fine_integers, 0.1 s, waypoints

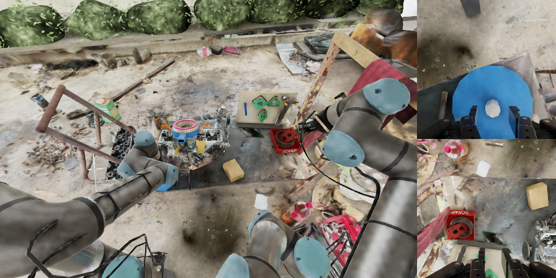R 375 -362 419, 48 0 -88, -2 100 -1, 25. L 439 258 65, 0 0 -100, 34 94 0, 44. Camera -43 26 924, 63 -4 -77, -8 -100 -2
37522,-36179,41863,-260,26405,-14,2520,43886,25780,6475,-5440,-30939,19,4439

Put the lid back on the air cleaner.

37532,-36204,41809,-217,26386,-37,2466,44025,25784,5814,-5511,-30950,-98,4390
